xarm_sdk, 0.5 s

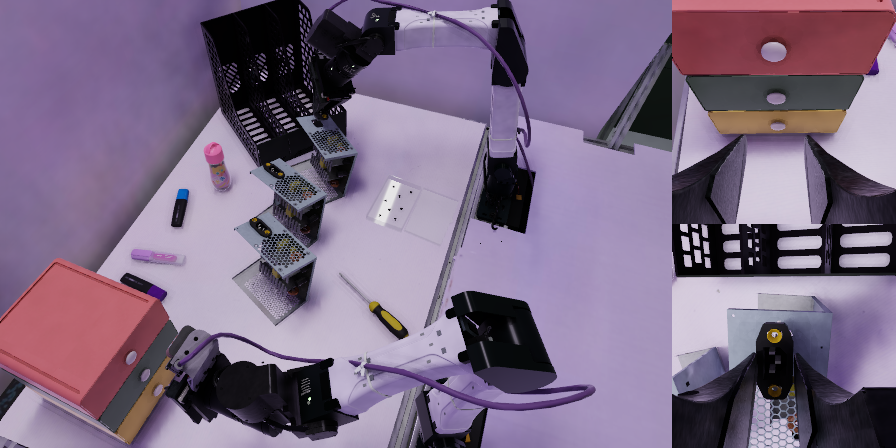R 437 -243 189, 59 -21 -78, -62 -73 -27, 24. L 404 421 201, 98 -7 -18, -7 -100 0, 38. Camera 84 595 942, 21 -57 -80, -94 -35 0
right.set_servo_cartesian([437.1, -243.5, 189.2, -160.6, -34.3, -51.8])
right.set_gripper_position(250)
left.set_servo_cartesian([404.4, 421.0, 201.5, 179.5, -79.6, -3.6])
left.set_gripper_position(393)

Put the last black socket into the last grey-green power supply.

right.set_servo_cartesian([437.7, -246.9, 191.8, -160.7, -34.7, -52.4])
right.set_gripper_position(183)
left.set_servo_cartesian([404.3, 420.8, 201.6, 179.5, -79.6, -3.7])
left.set_gripper_position(389)
